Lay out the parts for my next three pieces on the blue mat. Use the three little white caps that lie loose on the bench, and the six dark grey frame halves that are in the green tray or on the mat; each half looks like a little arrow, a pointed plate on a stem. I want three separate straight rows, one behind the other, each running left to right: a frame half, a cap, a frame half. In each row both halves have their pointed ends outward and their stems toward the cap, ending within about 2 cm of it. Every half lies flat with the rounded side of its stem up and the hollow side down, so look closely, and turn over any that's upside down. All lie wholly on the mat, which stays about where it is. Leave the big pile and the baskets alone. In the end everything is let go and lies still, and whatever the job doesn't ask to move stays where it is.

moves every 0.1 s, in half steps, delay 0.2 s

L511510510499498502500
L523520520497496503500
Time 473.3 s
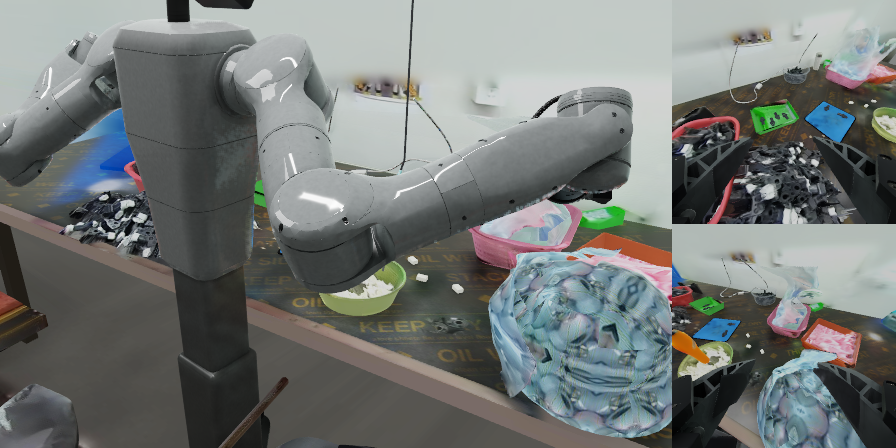C524 R584581454517556581598500480080e500565388 L411584600572559537546500411079e348578507

L551540542496496507491
L572558562492494510491
L588568567490492511488
L591572570491492514492e514506610
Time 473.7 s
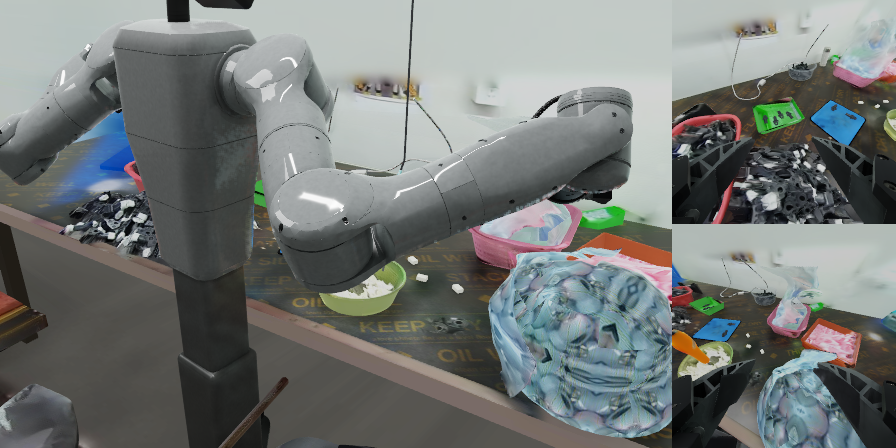C524 R584581454517556581598500480080e500565388 L418590607567563538550500413073e348579514

L595572571491494514488e498464621
L591576570489492513492
L584582572489490515489
L586578572489492513492e556482624
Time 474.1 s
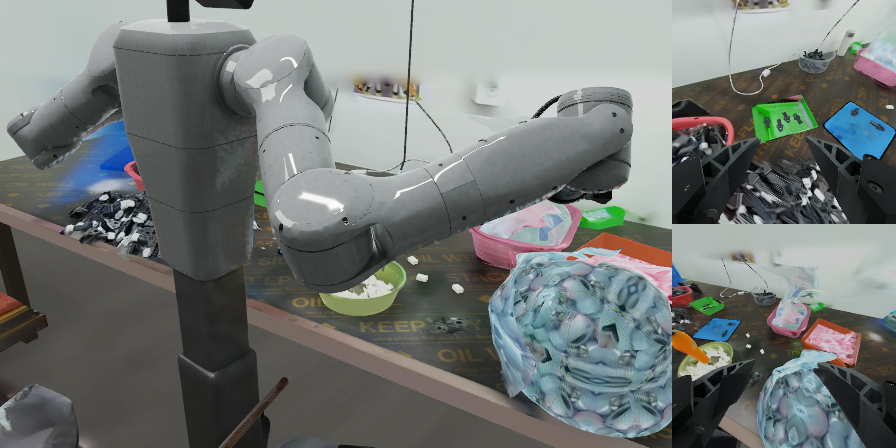C524 R584581454517556581598500480080e500565388 L435604623559571539556499417058e351578537

L584580572491492514489
L583584569493492515492
L574594552486490518487e593500587
L559602538480488523490e594482586
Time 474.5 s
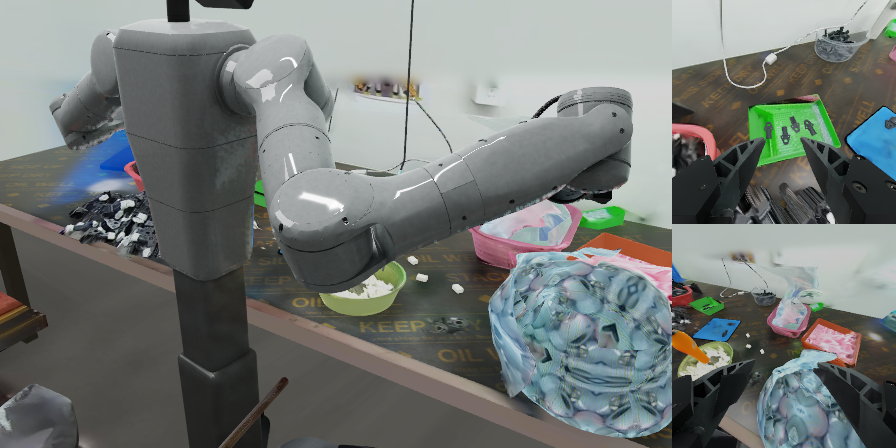C524 R584581454517556581598500480080e500565388 L452621637548579538562500422044e362575559

L527578521486492523492
L511552504491496516500
L502526501494498506500
L502510501
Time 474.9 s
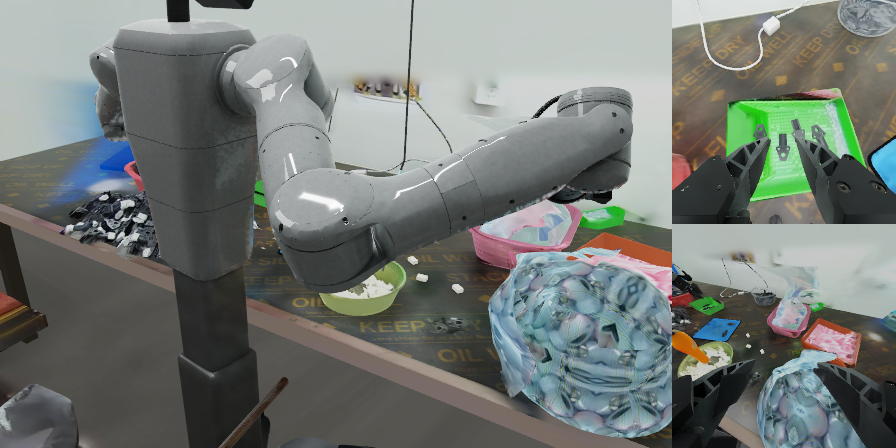C524 R584581454517556581598500480080e500565388 L461638643534589531568500426031e377574572

hold
hold
hold
L500520500
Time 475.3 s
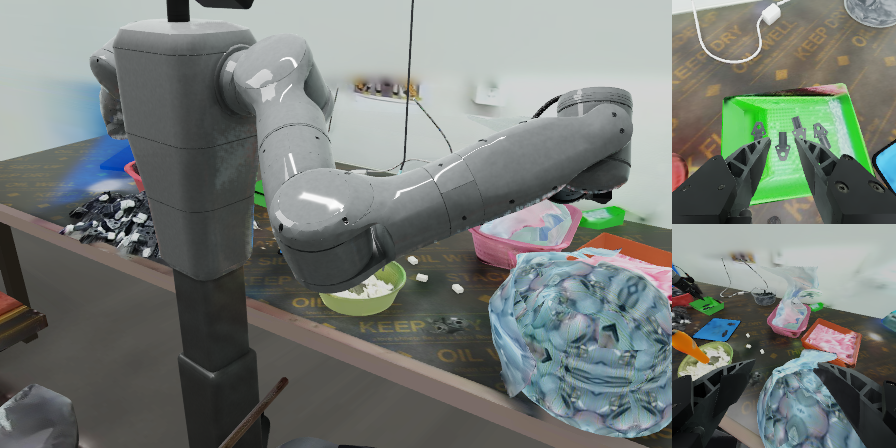C524 R584581454517556581598500480080e500565388 L461640643533590530568499427030e379574574

L499540502
L498562499
L496574499e513504504
L495562496e511498506
L494540498
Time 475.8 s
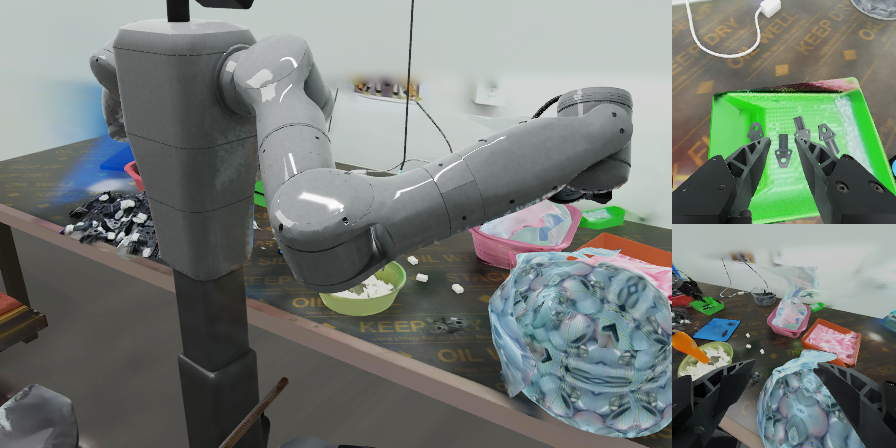C524 R584581454517556581598500480080e500565388 L462649644533589530568499427030e381575574

L500516500499498502478
L501506498499498502478
L500500500500500500488
L500498500500500500494
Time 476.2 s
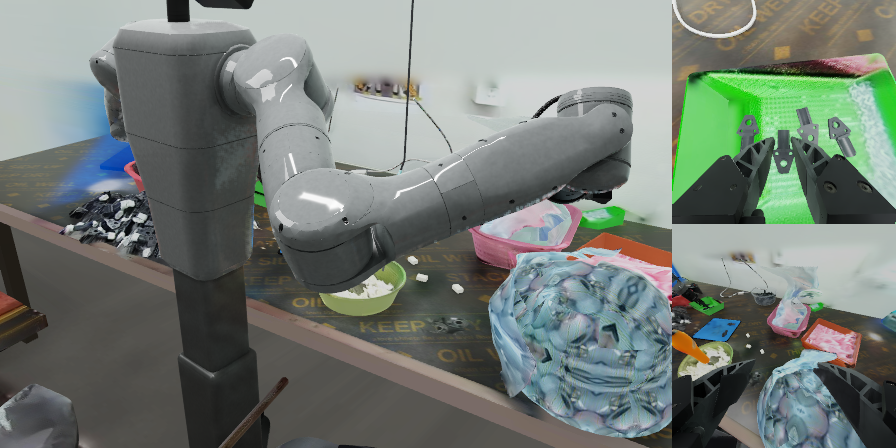C524 R584581454517556581598500480080e500565388 L461656643532590530568500427017e382576574

L499498502500500500494
L499500502500500500494
L500482500
L500466500
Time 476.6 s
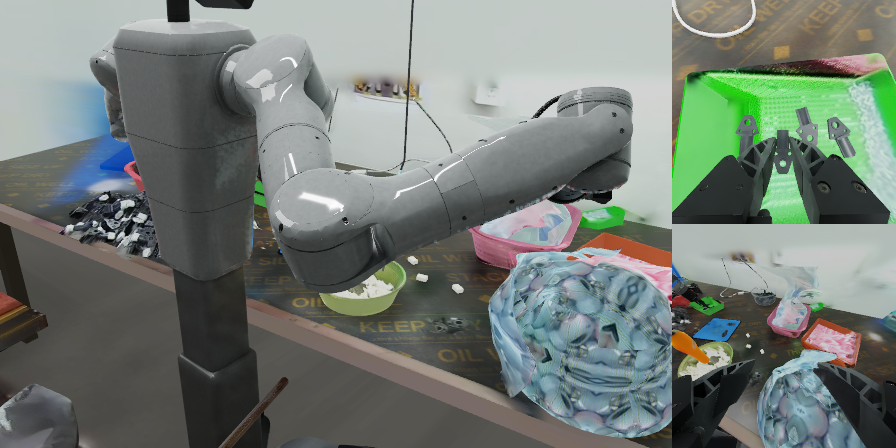C524 R584581454517556581598500480080e500565388 L461656643532590530568500427015e382575574

L501424503503510499490
L501394503503520499490e468438519
L518414459503538499490e463434515
L532456409502552501490
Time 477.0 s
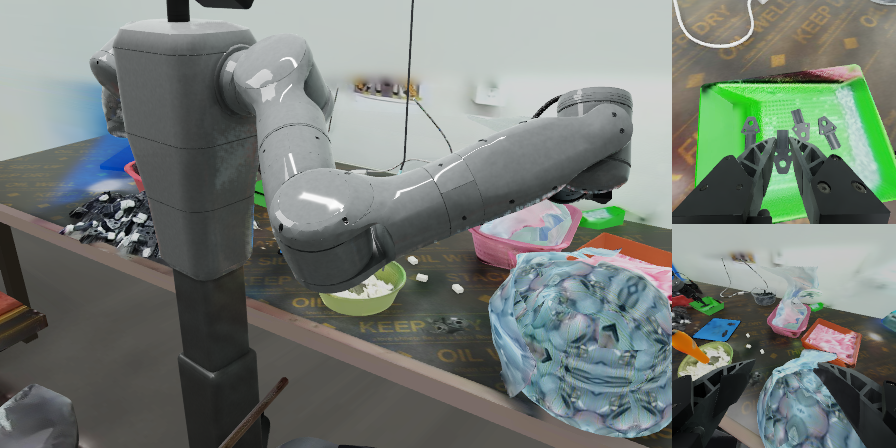C524 R584581454517556581598500480080e500565388 L461647642533590527565499424015e380572575

L539492374499558502490
L538500371500556500490
L539504370500556500490
L539506370500556500490
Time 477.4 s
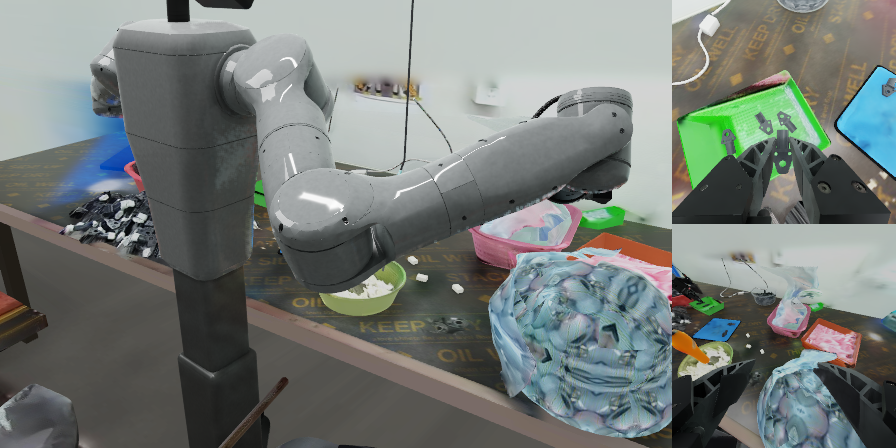C524 R584581454517556581598500480080e500565388 L467638625541590515534500406015e374562577

L540510372500556500490
L538516371499556502490
L538524371497556501490
L539528374498556499490
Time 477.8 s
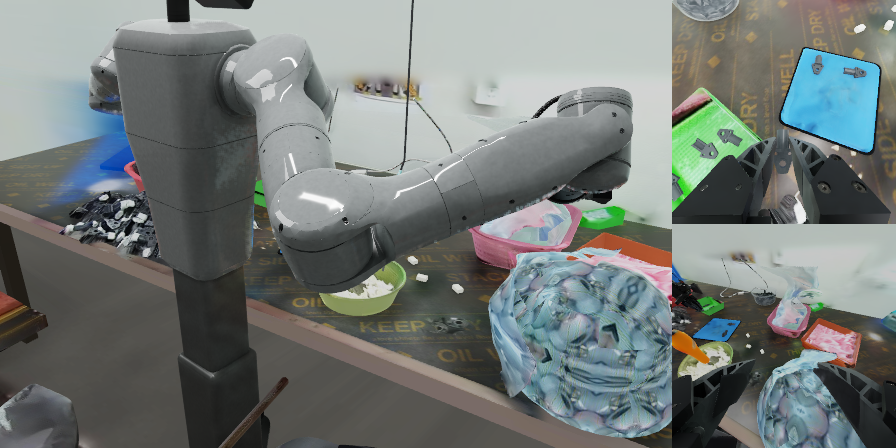C524 R584581454517556581598500480080e500565388 L475640599544590498494501400015e374561577

L536532379500552500490
L534530383498548499490
L524524420498534499490
L513520454500522500490e523522499
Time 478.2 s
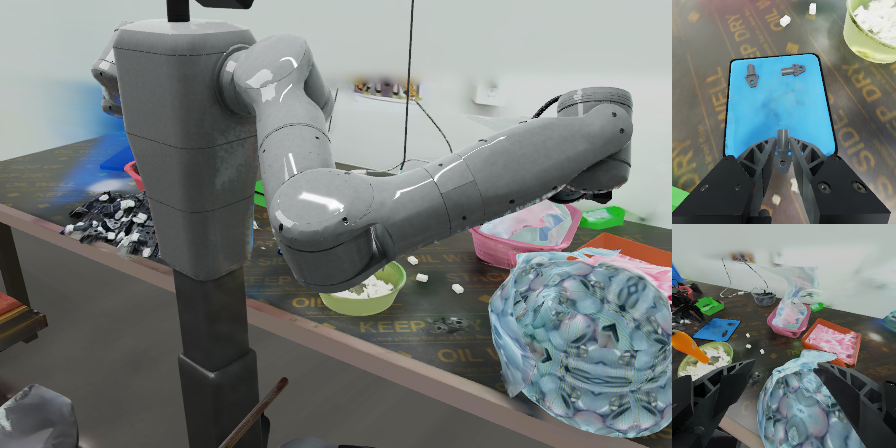C524 R584581454517556581598500480080e500565388 L483646574540590482457501410015e380565579

L503512484500510500490e509514497
L502506492
L501500503
hold
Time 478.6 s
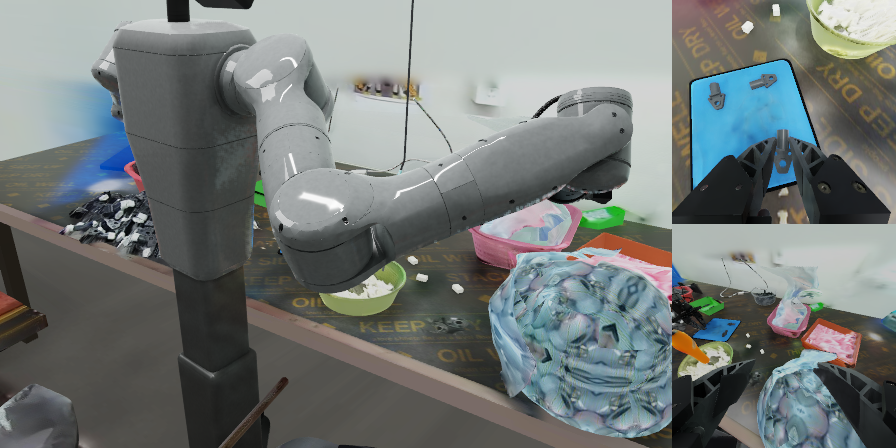C524 R584581454517556581598500480080e500565388 L485649565537590476445500417015e385568579

hold
L500514500
L500530500
L497536501
L496534499
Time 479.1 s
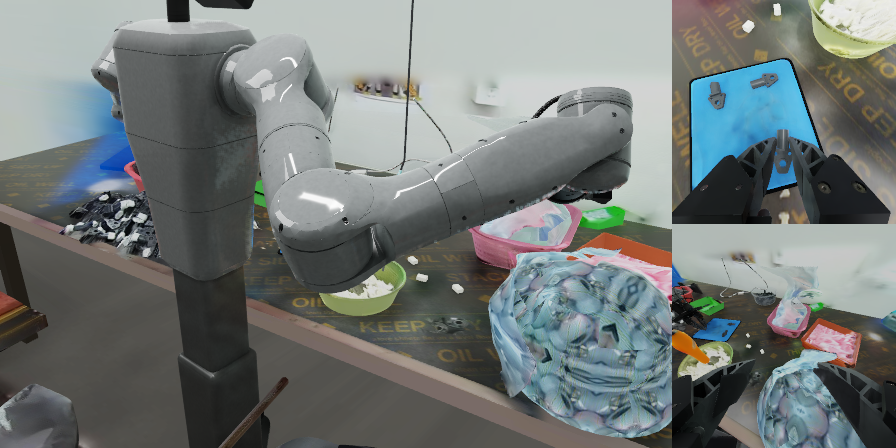C524 R584581454517556581598500480080e500565388 L486650566538589476445500416015e385569579

L498520499501500503515
L496510499501500503515
L498502499500500500511
hold
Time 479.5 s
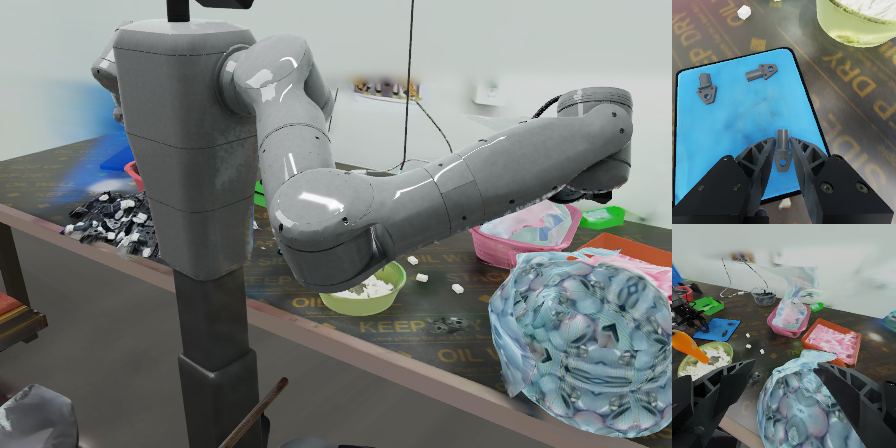C524 R584581454517556581598500480080e500565388 L485655566537590476445500416022e386571579

hold
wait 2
L500480500
L500460500
L546454475
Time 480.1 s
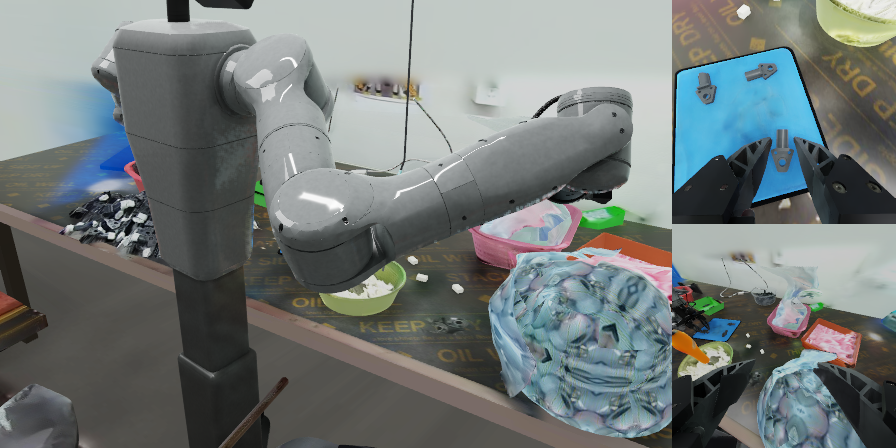C524 R584581454517556581598500480080e500565388 L485655566537590476445500416028e387571579

L590462450499498502500
L622474424
L629486429500498500500e622556481
L627494426e628552468
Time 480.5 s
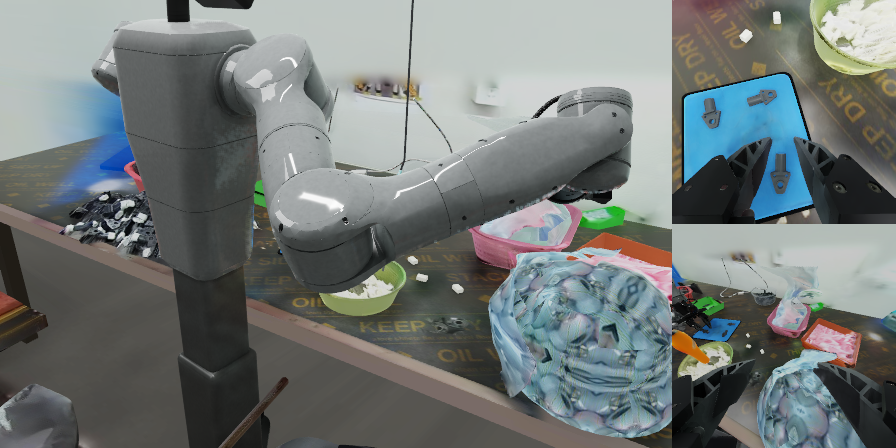C524 R584581454517556581598500480080e500565388 L499648557535590476446499416028e399575578

L629496422497498501500
L626498425
L627496428501498503500
L622498431501496503500
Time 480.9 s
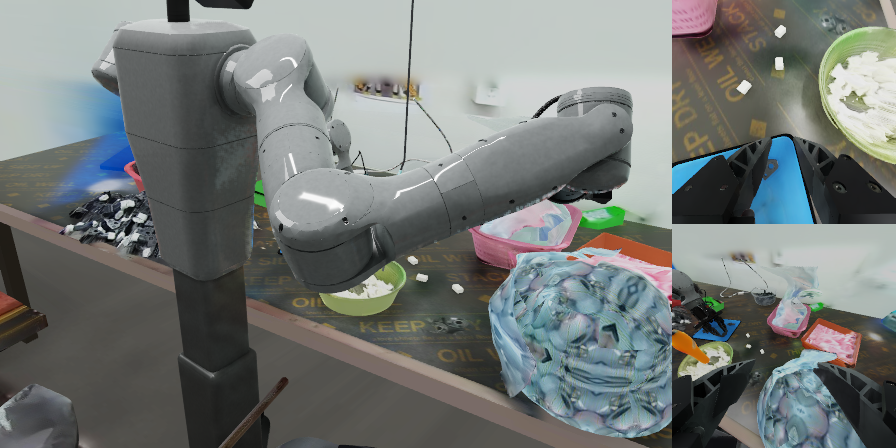C524 R584581454517556581598500480080e500565388 L522647543535590476447497415028e421582573

L619498438
L586500455501498503500
L557500468
L527502490
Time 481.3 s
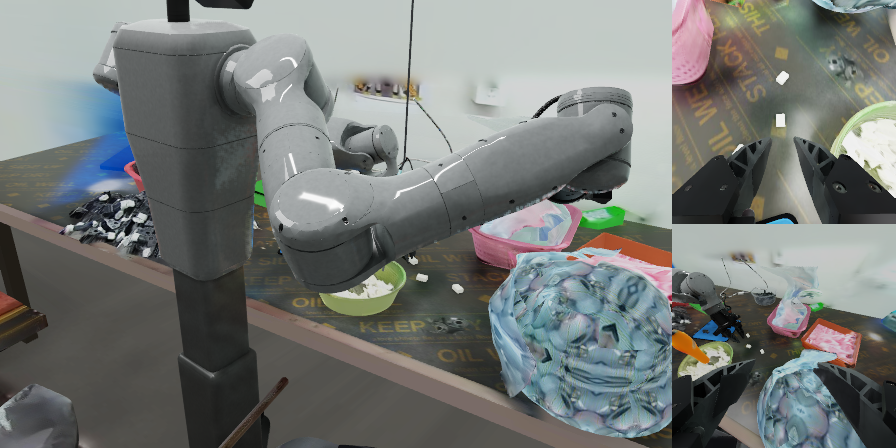C524 R584581454517556581598500480080e500565388 L546646529534591476449497414028e446580563

L508500496
hold
hold
hold
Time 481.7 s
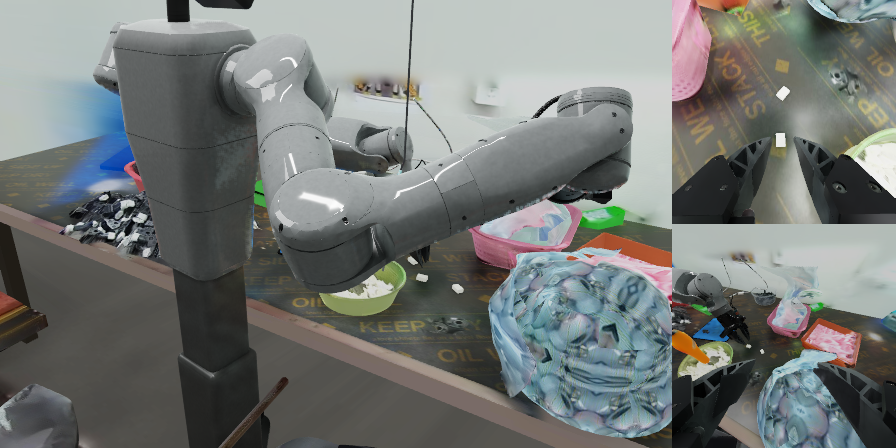C524 R584581454517556581598500480080e500565388 L551647526534591476449496414028e452578558

hold
L499512502500498500500
L501526503500496500500
L499538504
L500540500499496502500
L500536500
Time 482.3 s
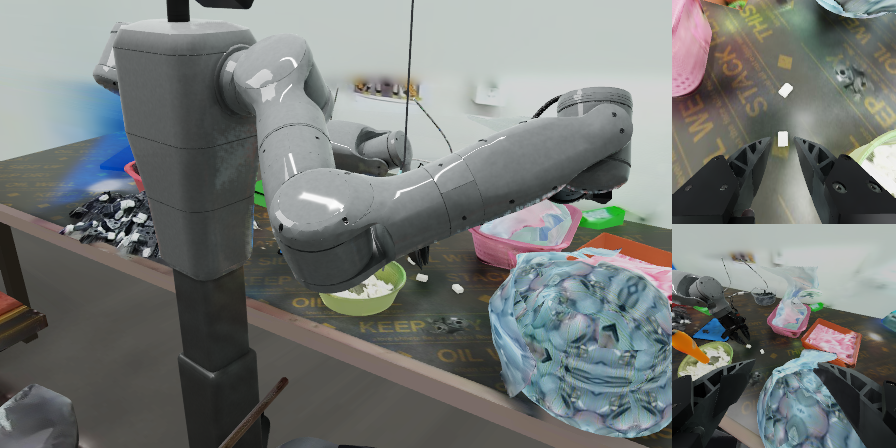C524 R584581454517556581598500480080e500565388 L551650527534591477451497413028e452579558

L499528497
L498516499500500500480
L499508497500500500480
L501502498500500500489
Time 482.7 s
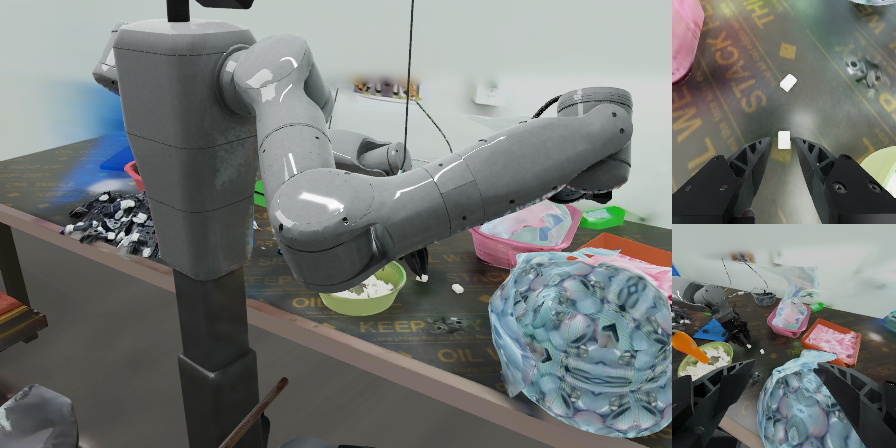C524 R584581454517556581598500480080e500565388 L551656527534591477452496412023e452581556

L501502498500498500494e503494503
L501502498500500500495
L497502501502502501495
L497484501
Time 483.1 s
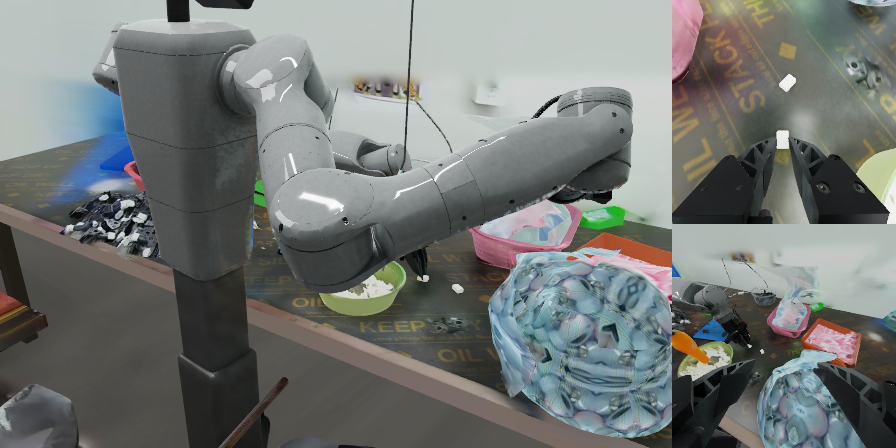C524 R584581454517556581598500480080e500565388 L551656527535591477452496412014e452581556

L497466501
L470454520
L439454539501504498490
L407476558
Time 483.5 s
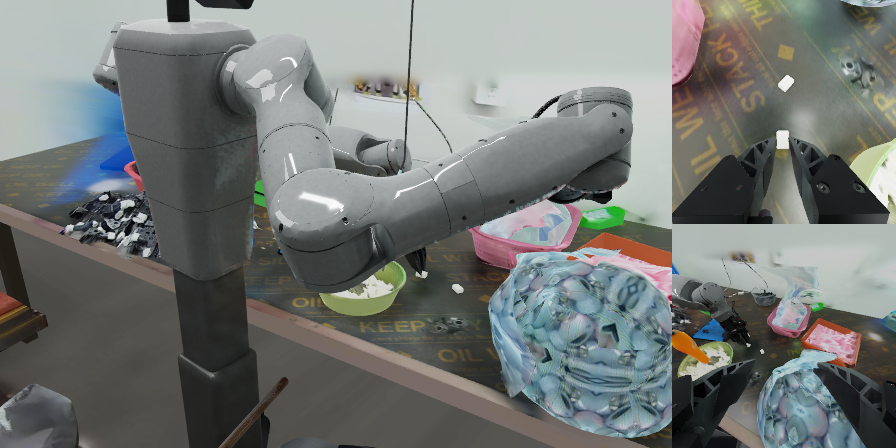C524 R584581454517556581598500480080e500565388 L549652527533591477452496413014e450579559

L395488558499506497490
L385500561e389480569
L385500561500506500490
L384500565502506501490
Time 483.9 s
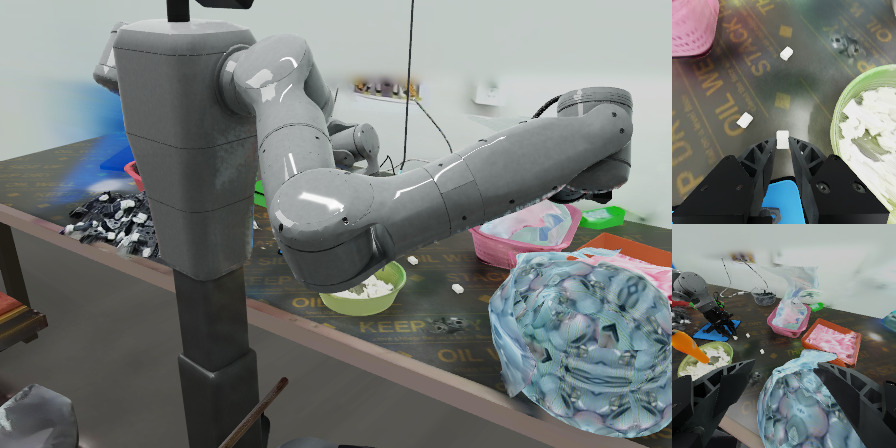C524 R584581454517556581598500480080e500565388 L530648539534591477450497414014e432578572

L386500566500506500490
L389502562
L393502562502504501490
L423500542
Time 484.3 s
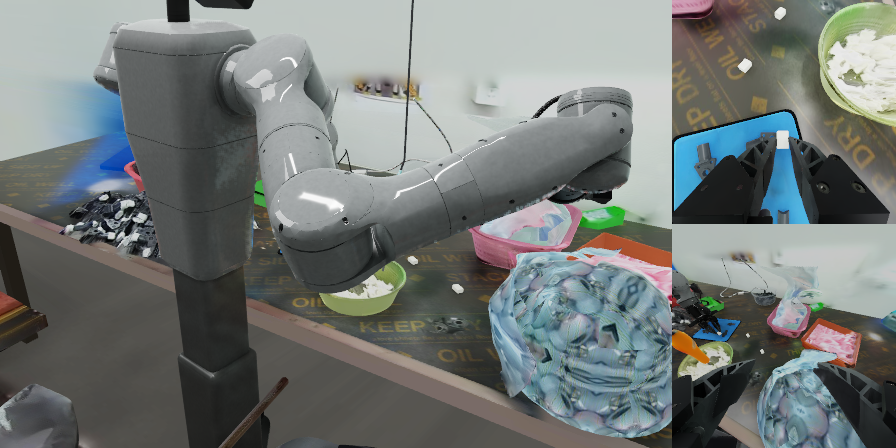C524 R584581454517556581598500480080e500565388 L504649554533591475446496416014e408571582

L451500528
L480498510
L492500504
hold
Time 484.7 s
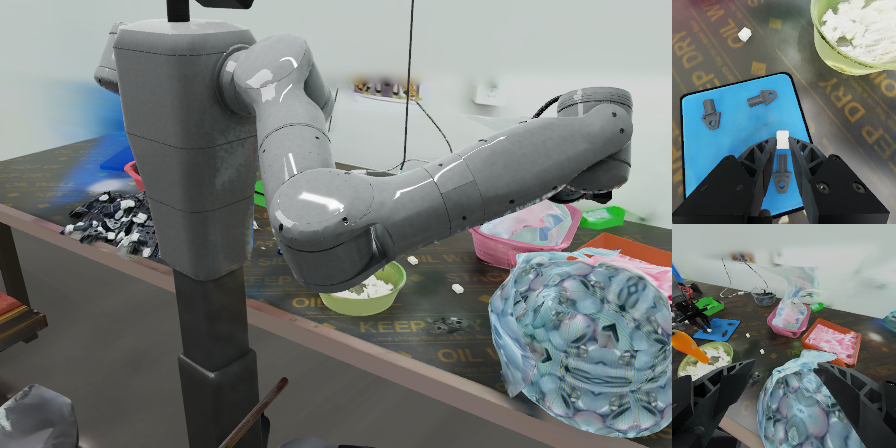C524 R584581454517556581598500480080e500565388 L493649561532591475445497416014e397566584

hold
hold
L501516498
L501532498
L499538497
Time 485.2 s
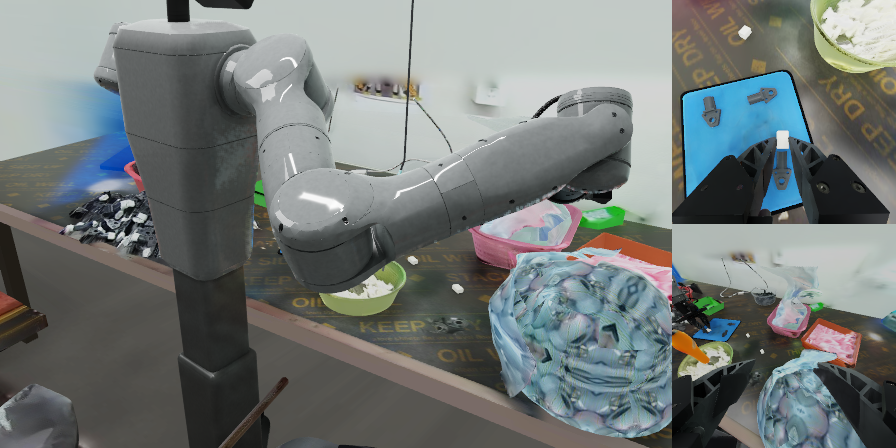C524 R584581454517556581598500480080e500565388 L492649561533591475445497416014e396566583

L498534499
L500520500500500500514
L500508500499500502513
L501502498500500500510
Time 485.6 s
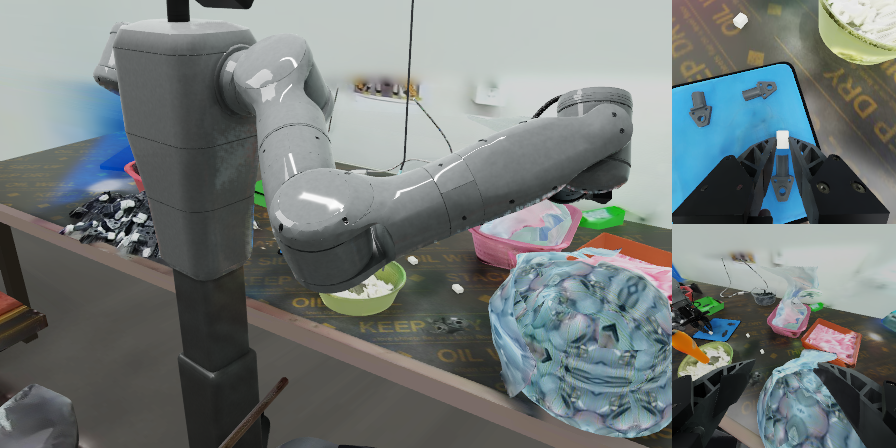C524 R584581454517556581598500480080e500565388 L492655561533591475445497417015e397568583

hold
hold
hold
L500484500500498500500
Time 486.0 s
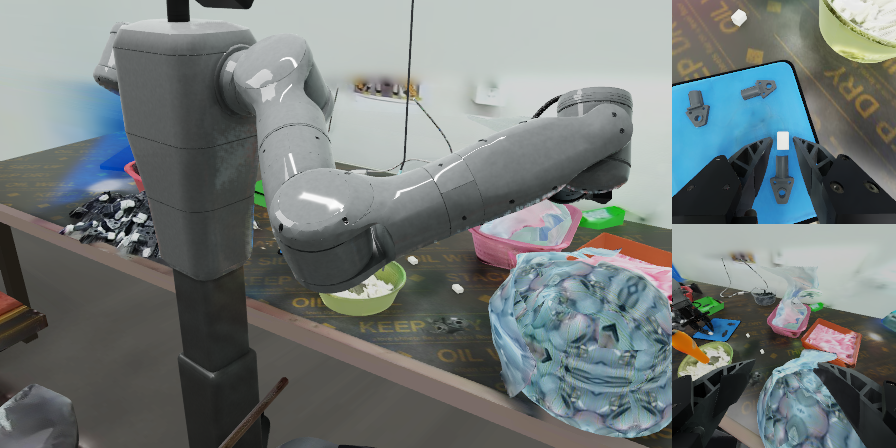C524 R584581454517556581598500480080e500565388 L492655561532591475445497417026e397568583

L500466500499494502500
L497452528497468503500
L495446555496444505500
L480460586498432508500
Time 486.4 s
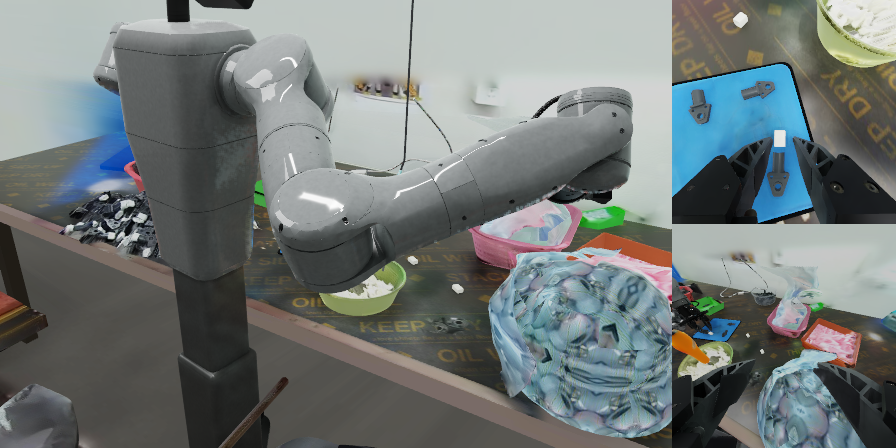C524 R584581454517556581598500480080e500565388 L492652561532592477450495413026e395567583

L476470599498430508500
L471476613497426510500
L471476619499426510500
L468478624499426510500
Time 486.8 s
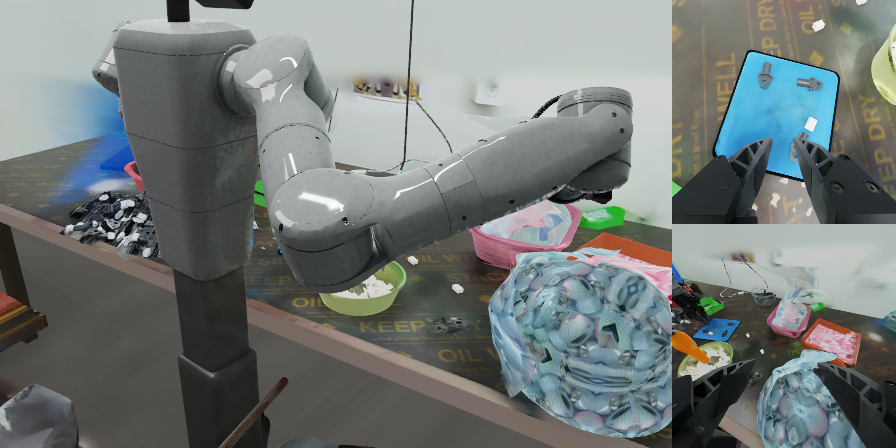C524 R584581454517556581598500480080e500565388 L487644581535593492504490401026e388567581

L468478622499424510500
L471482619499424508500
L473490615498428508500e521484513
L473496613497430510500e531484514
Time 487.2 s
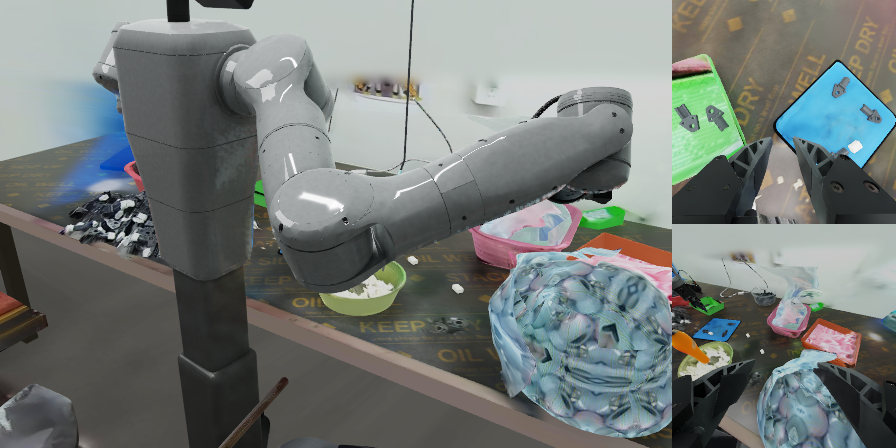C524 R584581454517556581598500480080e500565388 L481640602528596506550491414026e387564582

L472498611499432510500
L481502576498452506500
L489500551499470504500
L499498523499486502500
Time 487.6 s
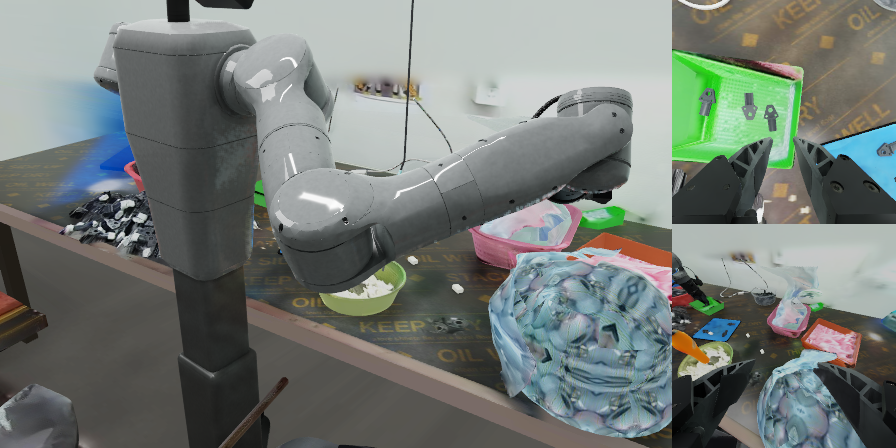C524 R584581454517556581598500480080e500565388 L475640623516597515585494448026e392563584

L503496509
L504496501
L504496501
L504498501
